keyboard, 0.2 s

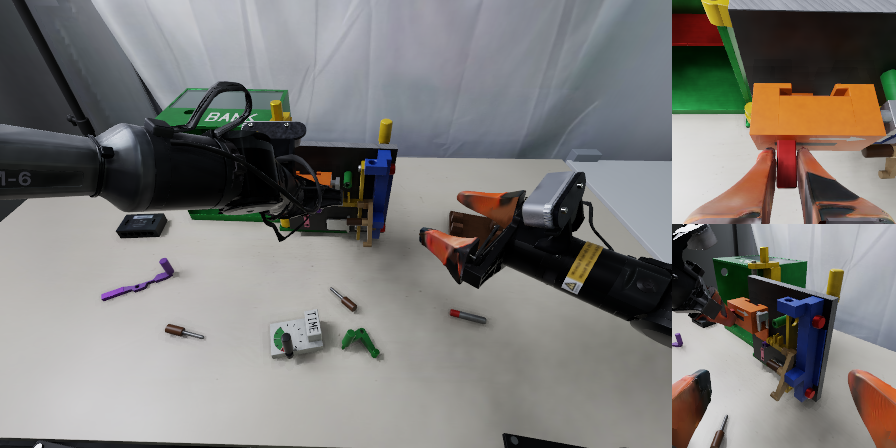R 154 273 293, -68 17 72, 73 1 69, 99. L -69 315 379, 6 71 70, 100 -1 -7, 12. Camera 481, 0 70 72, 100 0 0

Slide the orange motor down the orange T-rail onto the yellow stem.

R> d2 f4 s7 k1 q1 l1 L> d1 w3 x12
